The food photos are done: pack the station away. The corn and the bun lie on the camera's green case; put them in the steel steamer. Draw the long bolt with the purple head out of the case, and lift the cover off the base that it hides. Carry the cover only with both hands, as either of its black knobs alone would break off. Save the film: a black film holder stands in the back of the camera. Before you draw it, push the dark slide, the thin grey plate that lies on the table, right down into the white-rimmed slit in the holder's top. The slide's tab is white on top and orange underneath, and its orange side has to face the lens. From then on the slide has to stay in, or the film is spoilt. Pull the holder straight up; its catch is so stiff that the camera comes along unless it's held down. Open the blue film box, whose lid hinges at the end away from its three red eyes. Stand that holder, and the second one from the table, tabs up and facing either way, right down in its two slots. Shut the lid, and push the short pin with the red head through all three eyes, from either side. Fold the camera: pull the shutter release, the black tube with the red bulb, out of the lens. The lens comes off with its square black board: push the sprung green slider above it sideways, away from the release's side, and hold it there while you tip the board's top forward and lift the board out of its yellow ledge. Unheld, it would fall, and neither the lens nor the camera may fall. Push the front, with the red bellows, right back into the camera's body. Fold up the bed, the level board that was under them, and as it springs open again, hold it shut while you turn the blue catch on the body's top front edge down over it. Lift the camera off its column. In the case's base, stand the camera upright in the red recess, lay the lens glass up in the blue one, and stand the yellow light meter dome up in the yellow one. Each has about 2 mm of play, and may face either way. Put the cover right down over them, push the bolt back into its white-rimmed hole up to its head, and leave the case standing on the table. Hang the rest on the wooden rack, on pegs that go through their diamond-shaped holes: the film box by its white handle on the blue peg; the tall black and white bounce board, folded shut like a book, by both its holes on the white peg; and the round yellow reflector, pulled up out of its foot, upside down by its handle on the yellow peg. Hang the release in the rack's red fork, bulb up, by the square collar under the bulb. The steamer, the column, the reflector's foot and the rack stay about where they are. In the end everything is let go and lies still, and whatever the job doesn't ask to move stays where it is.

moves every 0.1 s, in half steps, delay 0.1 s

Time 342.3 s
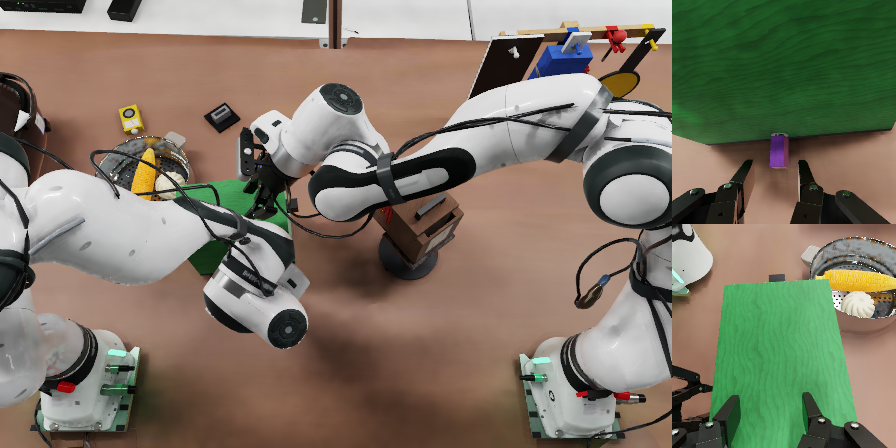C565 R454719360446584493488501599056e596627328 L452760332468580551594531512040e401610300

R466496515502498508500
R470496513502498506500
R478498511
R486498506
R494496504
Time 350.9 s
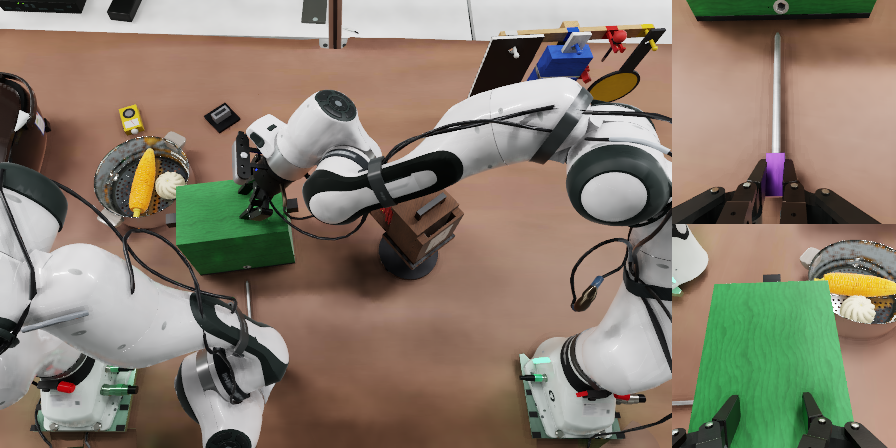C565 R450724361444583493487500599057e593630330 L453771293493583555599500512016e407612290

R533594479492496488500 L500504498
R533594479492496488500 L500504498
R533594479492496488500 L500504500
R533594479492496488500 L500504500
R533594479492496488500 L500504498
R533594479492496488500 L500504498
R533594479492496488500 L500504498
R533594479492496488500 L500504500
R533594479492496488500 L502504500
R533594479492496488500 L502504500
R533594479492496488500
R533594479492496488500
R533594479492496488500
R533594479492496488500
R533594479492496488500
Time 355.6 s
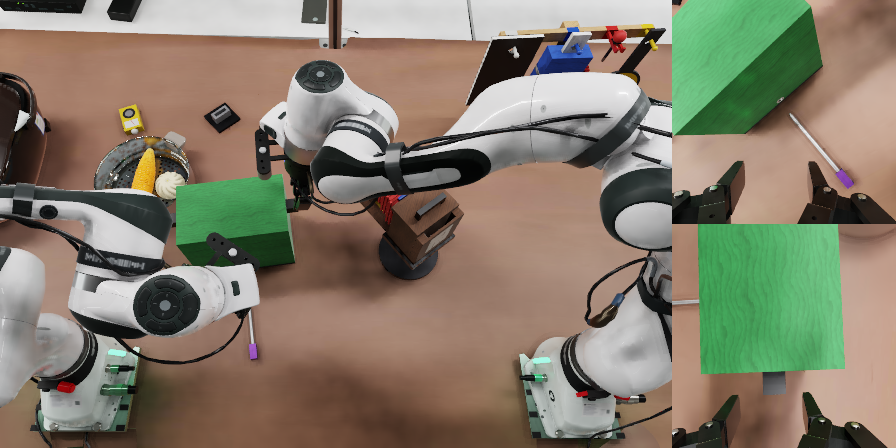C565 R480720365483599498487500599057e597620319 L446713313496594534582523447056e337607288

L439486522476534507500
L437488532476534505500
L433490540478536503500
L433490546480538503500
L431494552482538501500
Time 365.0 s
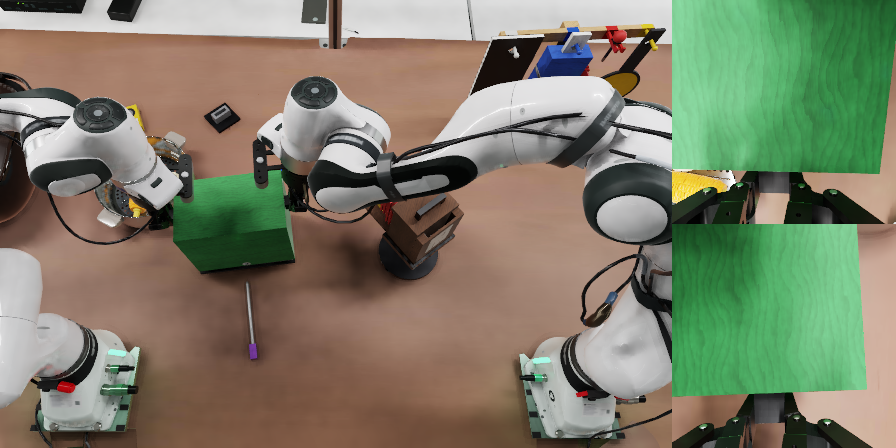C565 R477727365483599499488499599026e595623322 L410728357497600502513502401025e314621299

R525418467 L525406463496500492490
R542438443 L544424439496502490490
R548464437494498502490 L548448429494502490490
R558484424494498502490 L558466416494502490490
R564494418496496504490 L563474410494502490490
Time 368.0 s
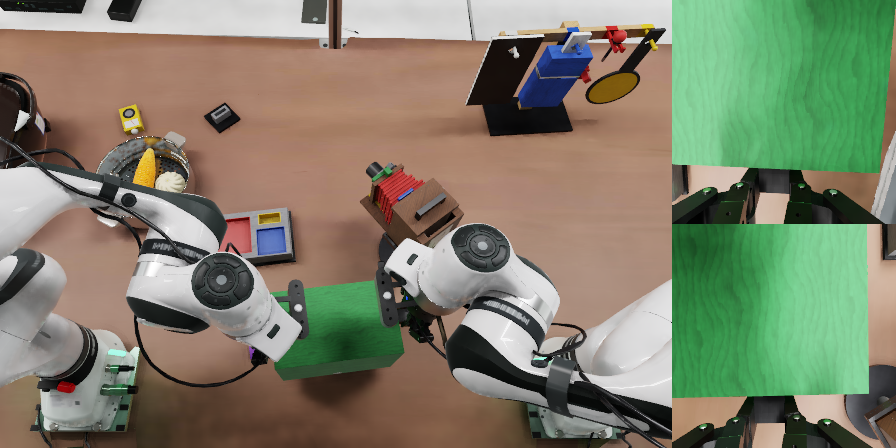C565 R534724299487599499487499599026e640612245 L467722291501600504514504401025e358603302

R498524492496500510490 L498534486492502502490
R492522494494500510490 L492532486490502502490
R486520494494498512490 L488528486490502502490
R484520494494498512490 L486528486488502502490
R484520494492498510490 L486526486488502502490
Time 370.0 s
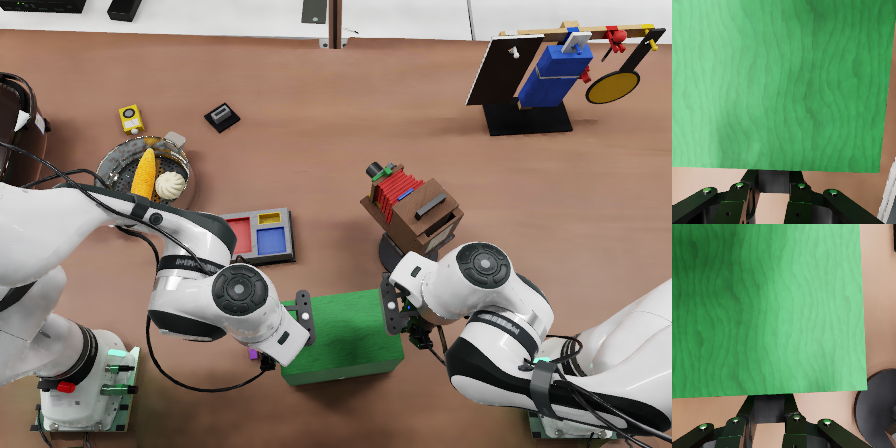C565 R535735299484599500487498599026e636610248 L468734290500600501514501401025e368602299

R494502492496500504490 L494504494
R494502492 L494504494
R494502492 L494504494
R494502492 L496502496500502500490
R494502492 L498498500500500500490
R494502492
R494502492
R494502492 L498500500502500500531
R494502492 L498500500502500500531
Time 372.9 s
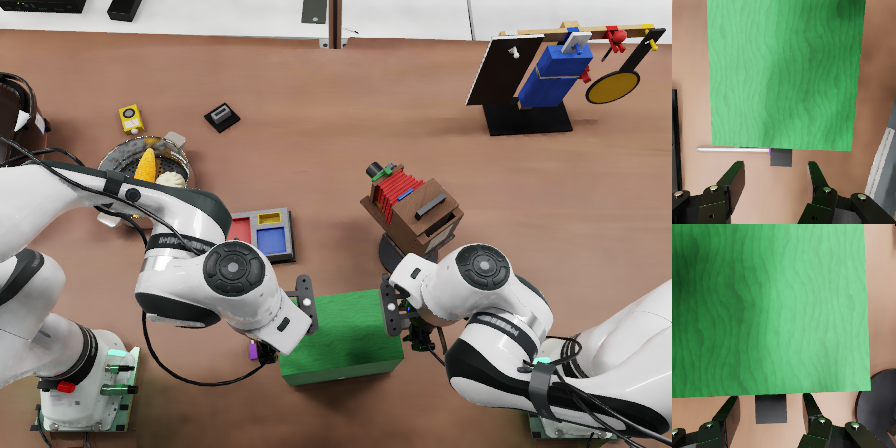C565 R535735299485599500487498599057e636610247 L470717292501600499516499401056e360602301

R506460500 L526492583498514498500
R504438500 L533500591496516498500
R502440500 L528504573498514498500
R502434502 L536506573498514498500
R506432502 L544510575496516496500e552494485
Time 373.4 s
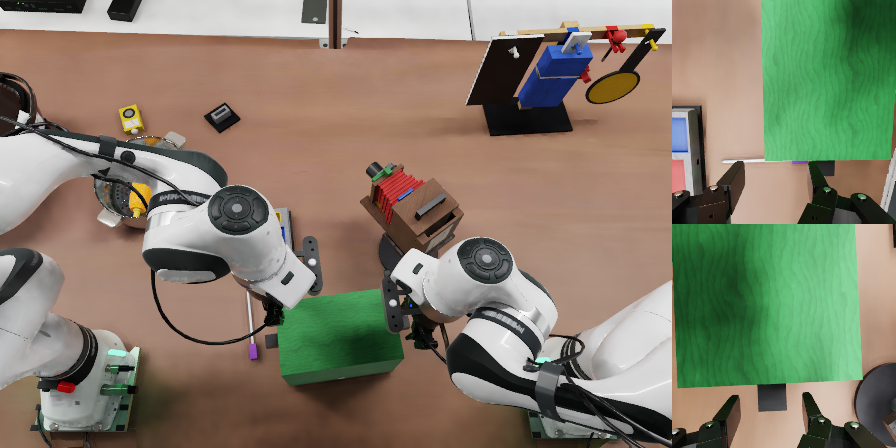C565 R536731299486599499488499599056e639612244 L473714306504600496511496401056e359603303

R508428502 L552512585494520494500
R506438502 L546514569494516496500
R508434508504494502460 L546516573494516494500
R508430512504492500460 L550514573492518492500
R510420516504490500460 L554512583490522490500
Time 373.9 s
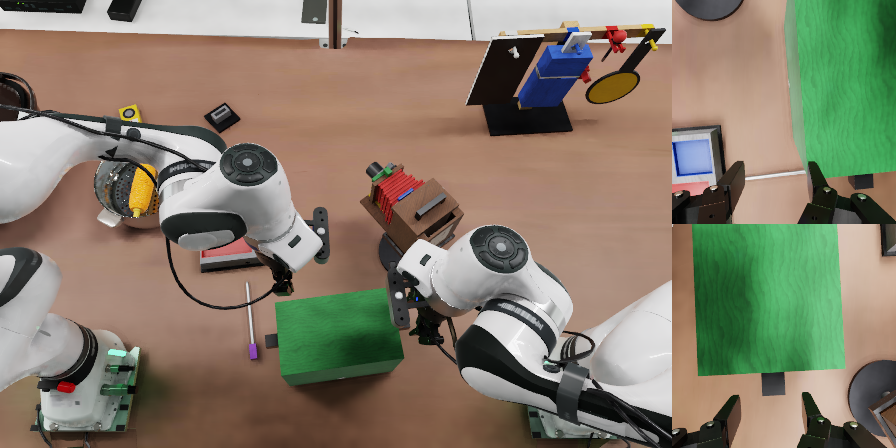C565 R537722299485599499488499599047e643616239 L479714319507599492503492400056e364603303

R506434512504492500461 L546512569492518492500
R505428526504490500477 L548510573494518490500
R505424540504486498485 L554510575492522488500
R505412552504482498500 L558510584492526484500
R503428544504486498500 L548512571496520488500
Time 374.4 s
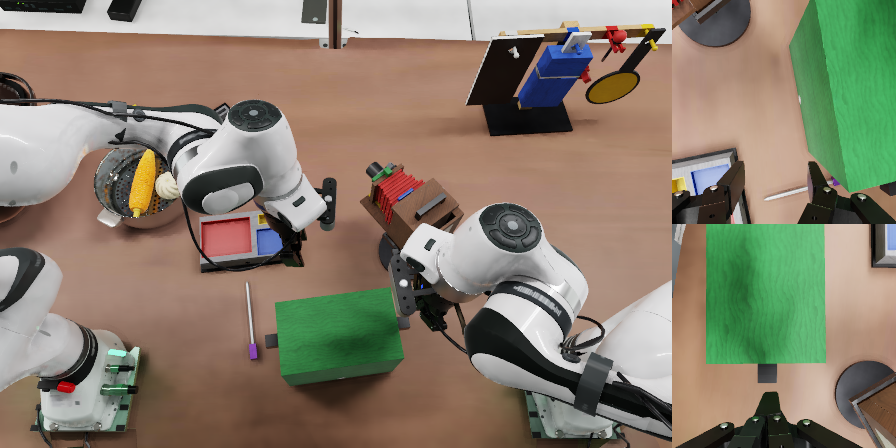C565 R537711302485599498483499599000e645617238 L484714331513598483492484402056e372603302

R502440558502486498500 L548512573496522488500
R502452572504484496500 L552510573494524486500
R500456584502482494500 L552508583492528484500
R495466594500482494500 L551510595494528484500
R491476600496482494500 L549510597493530482500
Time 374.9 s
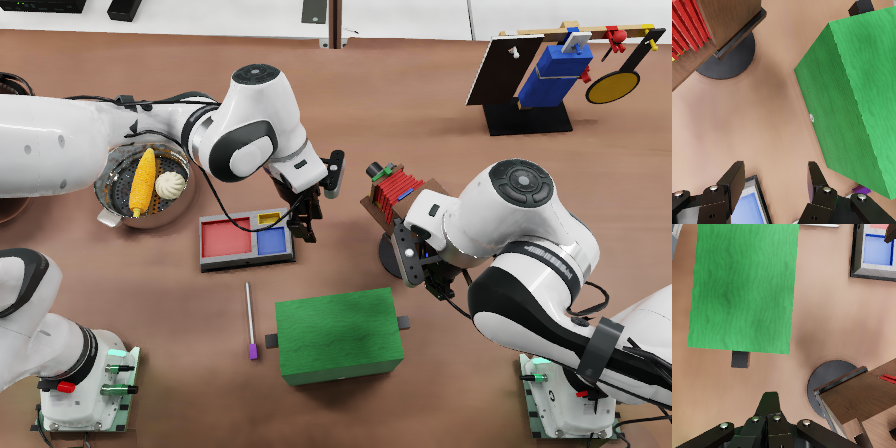C565 R538702314485599500475496597000e642615240 L491714344522594473478478405056e384604301

R489484602496482494500 L551512595493530482500
R487490604496484494500 L549512593495530480500
R485492606498484496500 L551512589495530480500e603554531
R483492609498484496500 L550512585495528478500e593556543
R483492611500484496500 L550510581493528476500
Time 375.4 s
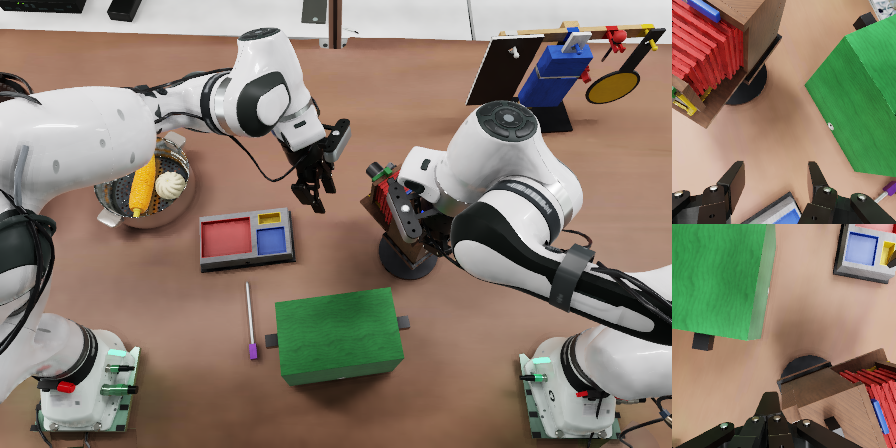C565 R538700331487599498467498594000e633609251 L497714359529589464460477411056e400610302

R483492613500484498500 L548510579493528474500
R481494613500484498500 L546510577493528474500
R483496615500482498500 L548512575495528474500
R483498615500482498500 L548514575495528474500
R483498615502482498500 L548514573495528472500
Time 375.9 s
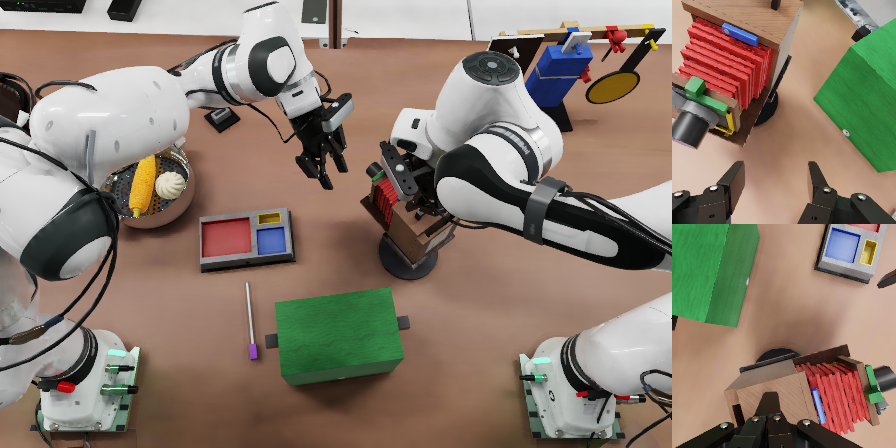C565 R537699349488599496459499591000e626604266 L503713372537581454445479419056e410619312

R483500617502482496500 L546514571495526472500
R483500617502482496500 L546514571495526470500
R483500617500480496500 L544514569497526470500
R485510608500478496500 L546516567497526468500
R489516596500476496500 L546518563497526468500
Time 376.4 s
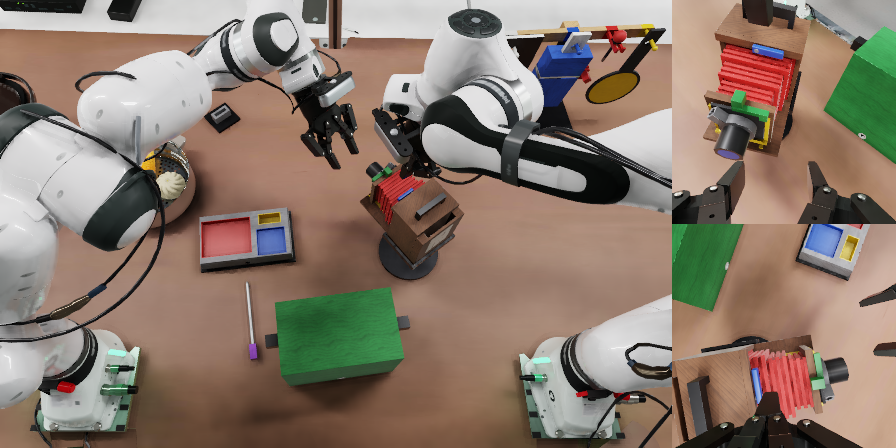C565 R535699368489599495450498587000e620603281 L508713383544571445432486428056e416630325

R492522580500478496500 L544520555497524472500
R494516562500482496500 L537522543499520478500
R495520542500488496500 L539528525499518482500
R497520528502492496500 L538530509502516486500
R501522520504494496500 L538530499502514488500
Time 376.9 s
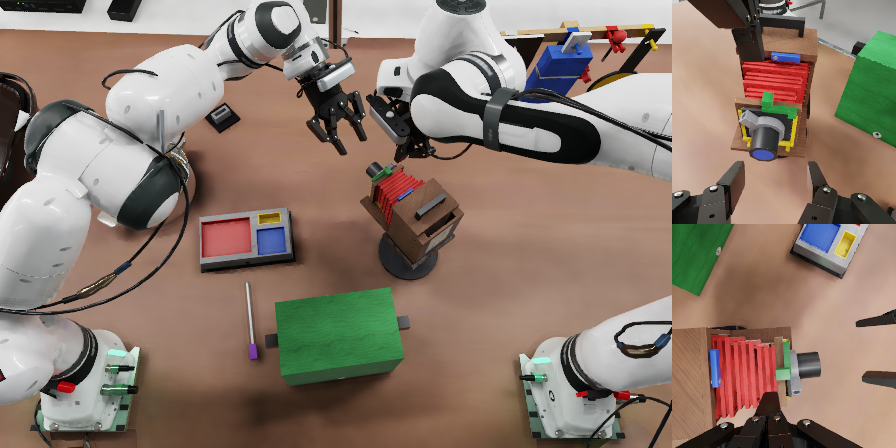C565 R534704378490599493442500582000e617605293 L513714392548563438424494435056e418643337

R501520518504494496500 L534530495502512488500
R501520518506496496500 L530528495502510488500
R501522518506496496500 L526526497500510488500
R498524516506496498500 L524526499500508490500
R498526514504496498500 L522526499500508490500
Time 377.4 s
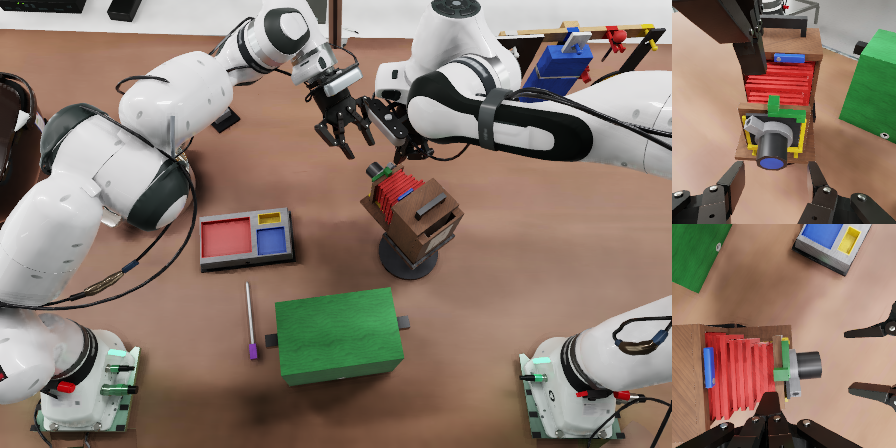C565 R534707379490599492442501581000e616605295 L517717391548560436422496438056e419648339

R500522512504496498500 L518522499502508492500
R500516512506496498500 L516518500502508492500
R502512512506496498500 L512514500502506494500
R502508510506496496500 L512514500502506494500
R502508510506496496500 L510514498502506494500
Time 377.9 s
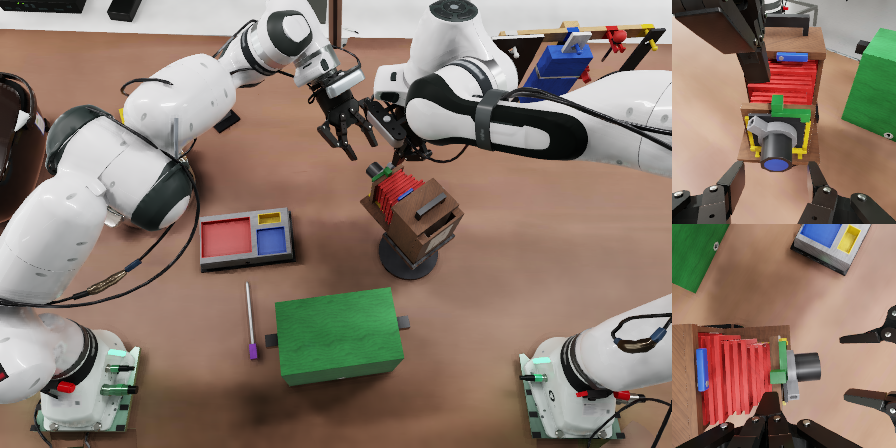C565 R534709379490599491442501581000e615605296 L519718391548560436421498438056e420650340

R502508510506496496500 L510514498502506494500
R500508508 L508516500502506496500
R498506504 L504512502
R500504502 L502508502
hold
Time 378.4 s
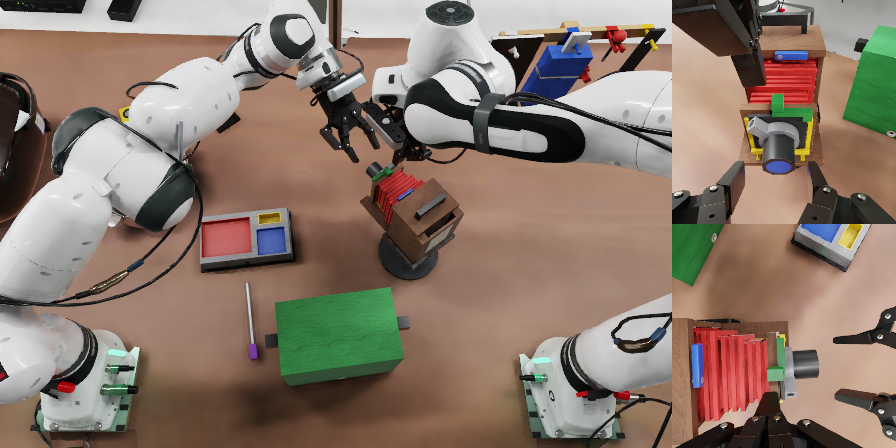C565 R534710380492599494440500580000e615605297 L520720390548559435420500441056e420652341

hold
L498496500
hold
hold
hold
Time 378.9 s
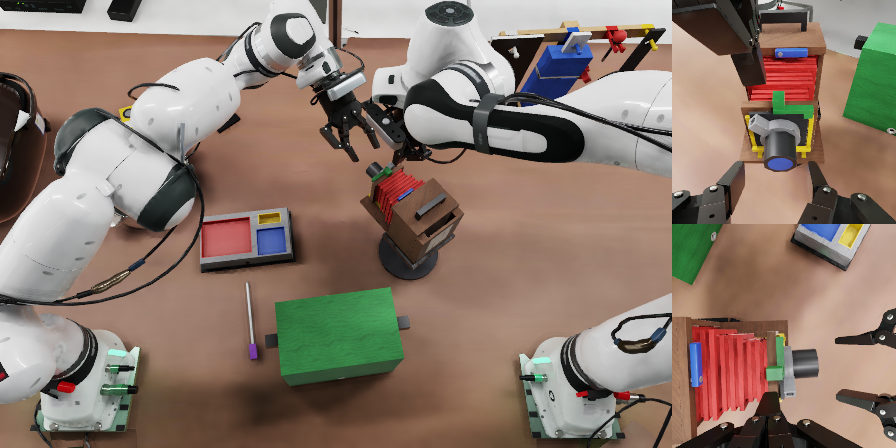C565 R534710380492599494440500580000e615606297 L520720391548559435419500441056e420653341

hold
R500510500 L508508488
R500520500 L513516478
R500528500 L521526467
R498532500 L525534463
R498532500 L527538465
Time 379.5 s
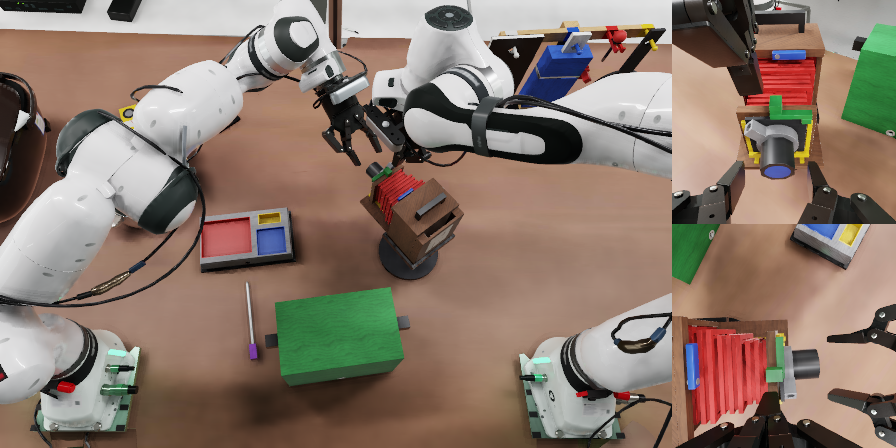C565 R534712380492600494440500580000e615606297 L522721388547559434419500442056e421653340

R498530502 L525536469
R498522502 L517528480
R498512502 L512520488500494498500
R500506500 L510516492500494498500
L506512496
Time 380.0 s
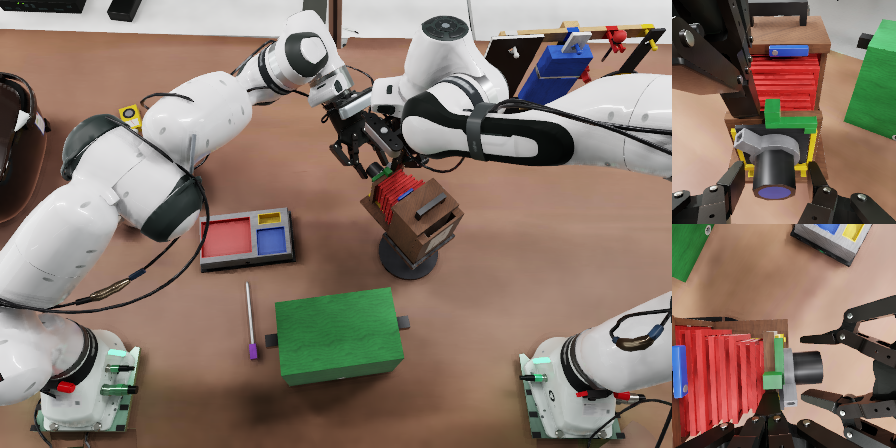C565 R534716380492599494440500580000e614606299 L525726383546559434419499442056e424653337

L506510496
L506508496
L506506496
L504504496
L502498496
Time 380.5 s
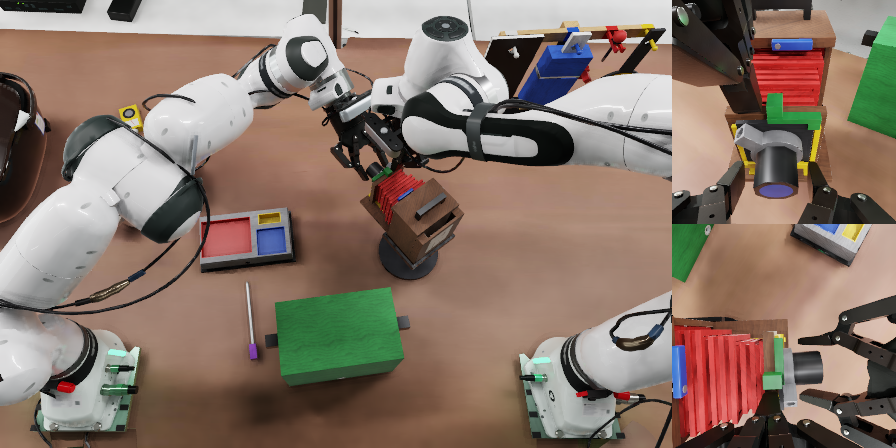C565 R534716380492599494440500580000e614606299 L526728383547559435419499441056e424653337

L500492496500498498460
L498490498500500498460
L496490498500500500460
L498496498500500500462
L498498500500500500465
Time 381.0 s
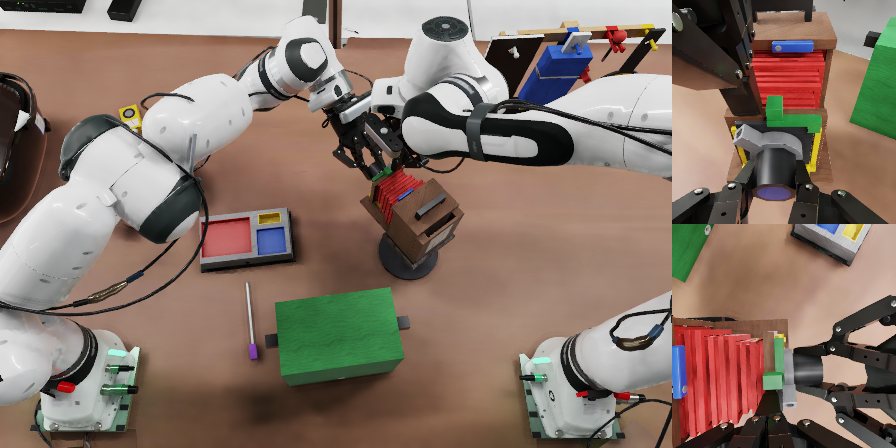C565 R534717380492599494440500580000e614606299 L526728383549559435420500440035e424652336

L498498500500502500465
L500498500500502500465
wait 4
R494500496 L500502500
R490500492 L502504498
R490500492 L502504498
R488500492 L500504498
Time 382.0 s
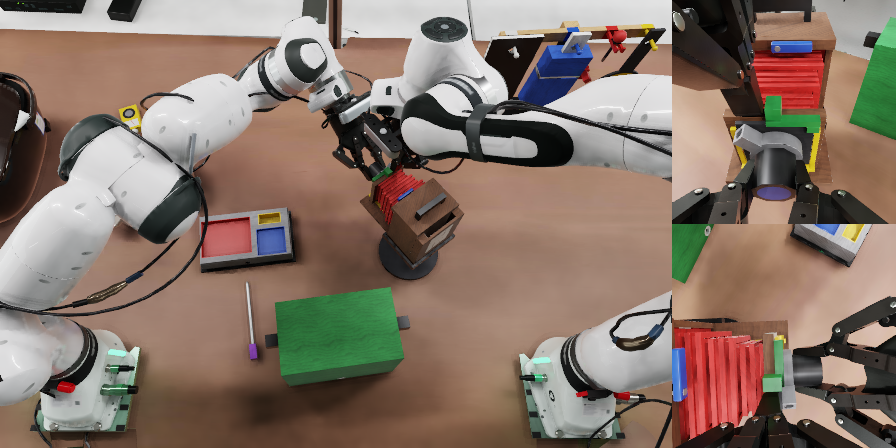C565 R534717380492599494440500580000e614606299 L526728382549558435420500440035e424651336

R486500490
R488500492
R482500489
R480500487
R480500487
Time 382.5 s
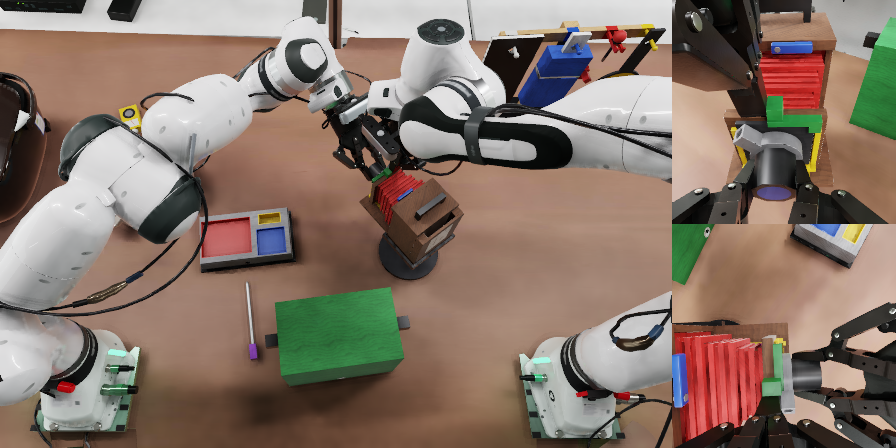C565 R533717379492600494440500580000e614606299 L526728382549558435420500440035e424651336

R482500489
R486500492
R490500496
R490500496 L500504502
R492500496
R492500496
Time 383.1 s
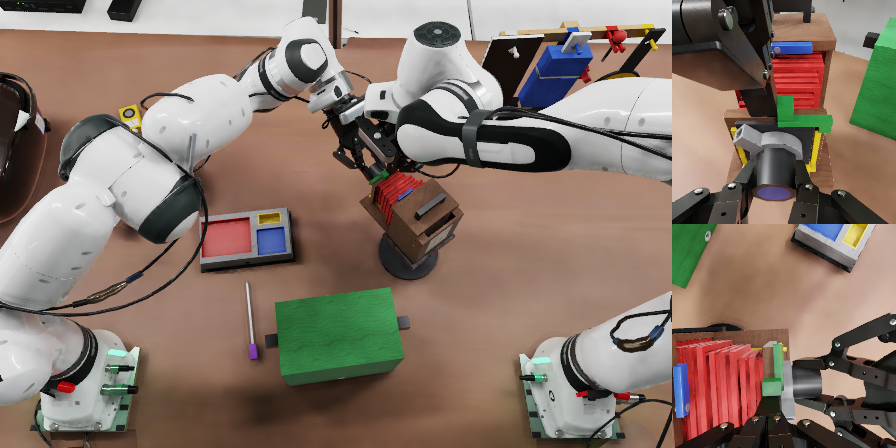C565 R531716378492600494440500580000e614606299 L526728382549558435420500440035e424651336

R494500498
R496500500
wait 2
R496498500
R496498500
R496498500
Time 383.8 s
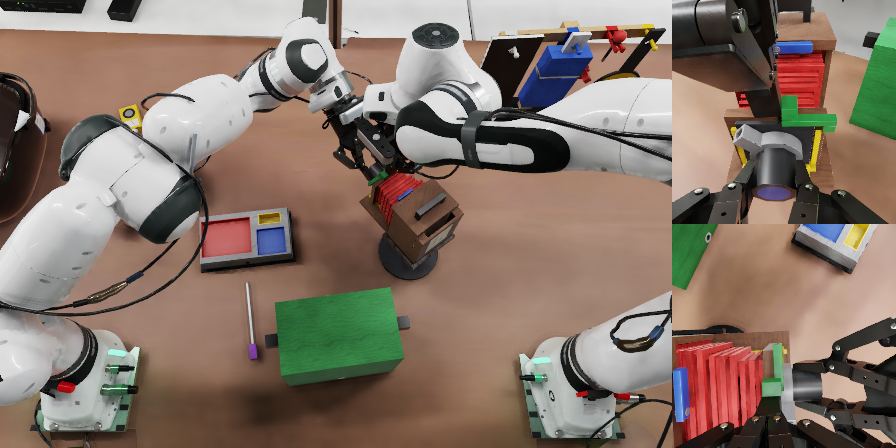C565 R531717378492600494440500580000e614606299 L526728382549558435420500441035e424652336

R496498500
R496498500
R496498500
hold
hold
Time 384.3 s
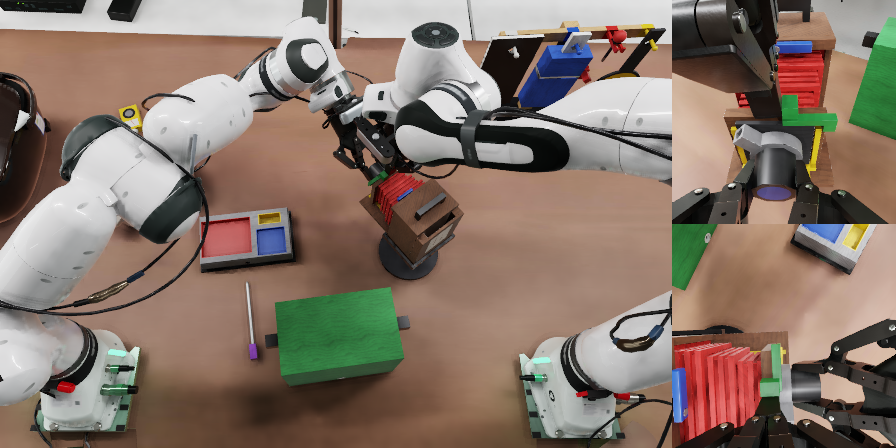C565 R530717378492600494440500580000e613606299 L526728382548558435419500441035e424652337

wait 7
L498502502496500496490
L498504502490500492490
L496506502484500486490
L496506502480500485490
L500506504477500481490
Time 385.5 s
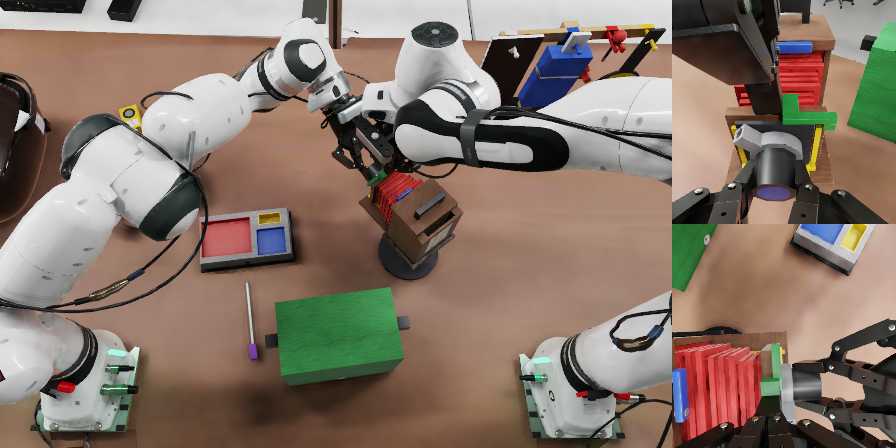C565 R530716378492599494440500580000e613606299 L525728382549555433420499441035e423654338

L502506504479500479490
R504500498 L504504502479500479490
L506504502479502479490
R504500500 L506502500485502482490
L508502500492502486490
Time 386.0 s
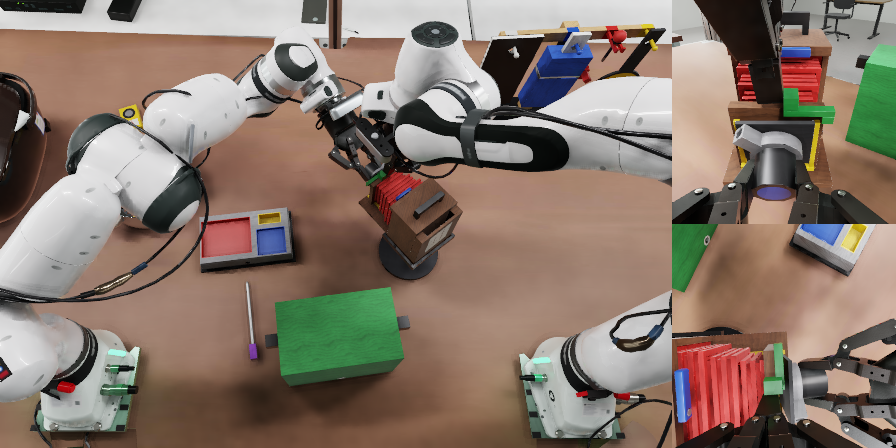C565 R530716378492599494440500580000e613606299 L525729383553542427420498440035e421659344

L508500498496500488490
L508498498498500490490
L508492498500500492490
L508486498500500492490
L506480500500500492490
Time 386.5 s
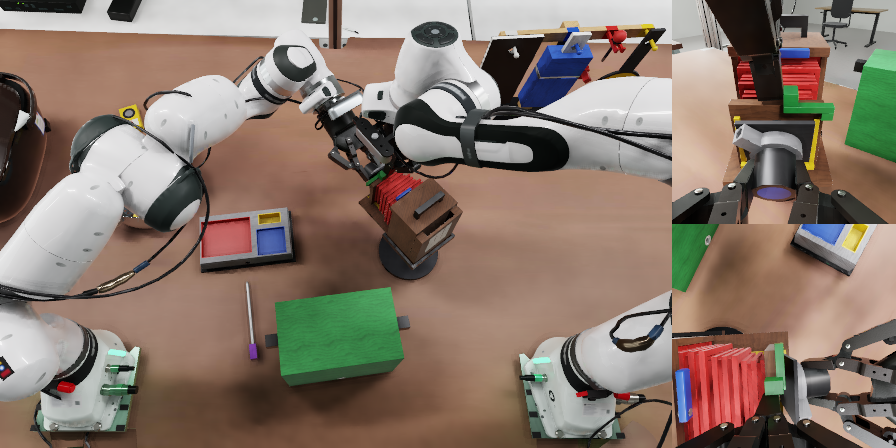C565 R530717378492599494440500580000e613606299 L524730383553540426419498441035e420662345

L506474502500500492490
L504468502498500492490
L502462504498500492490
L502464504498500492490
L502468502498498494490
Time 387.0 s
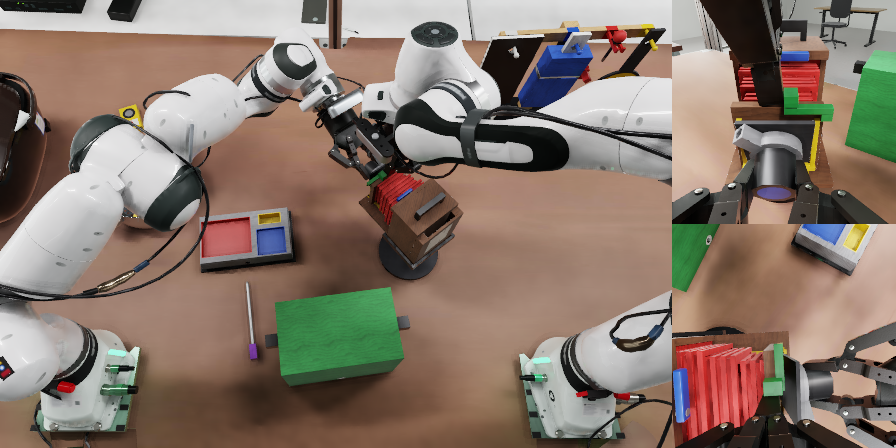C565 R530717377492599494440501580000e613606299 L525728384553540425419499441035e420662345

L504472500498498494490
L504474498498498494490
L506474498498498494490
L506474498498498494490
L504476496498498494490
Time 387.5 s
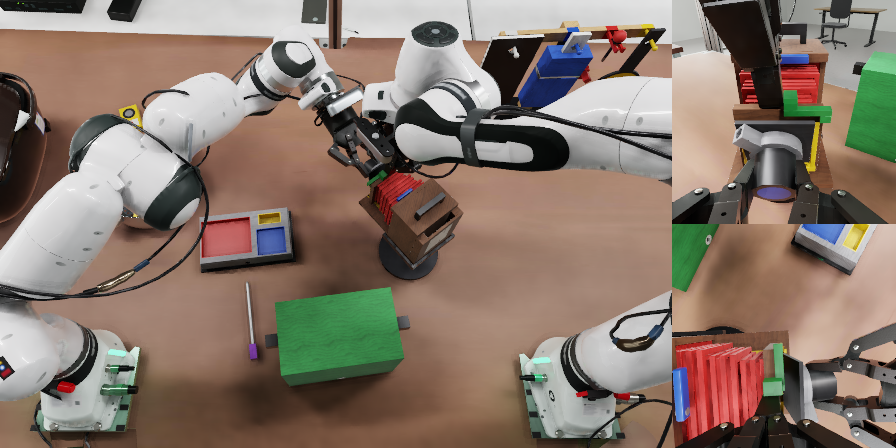C565 R530717378492599494440501580000e613606299 L525727384554539426419499441035e420662346

L502482496
L500490494
L500498494
L500502494
L500502494
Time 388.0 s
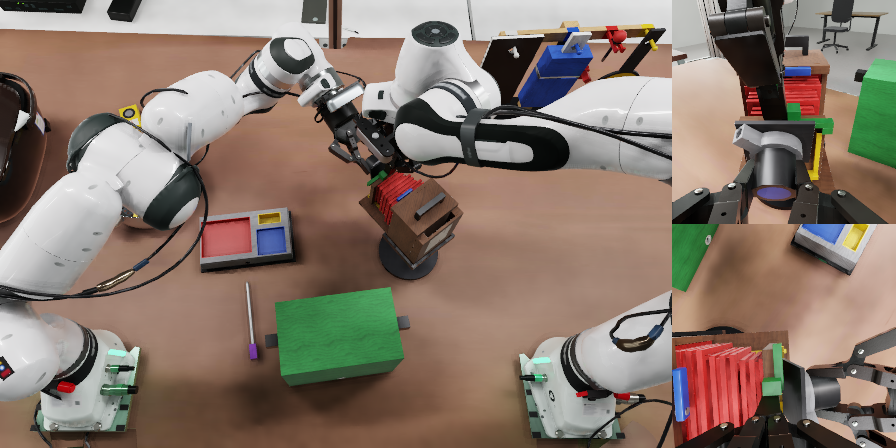C565 R530716378492599494440500580000e613606299 L525724385555538426419501441035e420661345

L500502494
L500502496
hold
hold
hold
